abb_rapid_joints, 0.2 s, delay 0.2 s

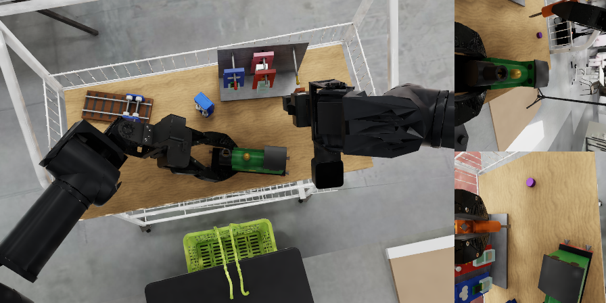R joints -116 -60 132 -122 40 -5 55, 468 -239 158, 45 -4 -89, 11 99 1, 19. L joints -49 26 -69 -74 25 3 -62, 389 -89 80, -28 -82 -50, -95 32 1, 48. Camera 205 -27 979, 23 -6 -97, -24 -97 0
T_ROB_R: MoveAbsJ [-115.5,-60.2,132.3,-122.2,40.3,-4.8,55.0], vmax, fine, tool0;
T_ROB_R: g_MoveTo 18.7;
T_ROB_L: MoveAbsJ [-49.4,26.5,-69.2,-74.1,24.8,3.4,-61.7], vmax, fine, tool0;
T_ROB_L: g_MoveTo 47.9;

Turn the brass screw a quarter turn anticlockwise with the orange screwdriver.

T_ROB_R: MoveAbsJ [-115.3,-59.9,132.2,-121.4,40.1,-4.9,54.6], vmax, fine, tool0;
T_ROB_R: g_MoveTo 0.0;
T_ROB_L: g_MoveTo 5.1;
